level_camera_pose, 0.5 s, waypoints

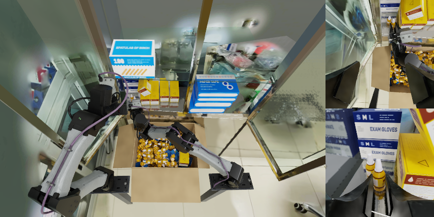R -170 894 648, -20 -18 96, 98 -1 20, 22. L -217 650 448, -2 56 83, 100 2 1, 87. Camera 958, 0 83 55, 100 0 0
R457723412480482596598499520022 L446662362498556583600502501087

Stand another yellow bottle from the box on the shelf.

R457723412480482596598499520037
